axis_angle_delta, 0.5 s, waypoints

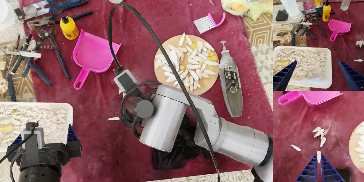R 360 -1 47, 35 17 -92, 42 -91 0, 10. L 338 231 106, 80 -10 -59, -15 -99 -3, 103. Camera 183 42 1028, 21 -5 -98, -22 -98 0

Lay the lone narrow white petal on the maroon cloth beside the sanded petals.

right position: -1.5 2.3 -1.7; rotation: -0.10 -0.57 0.82 0.5; gripper: 0.8
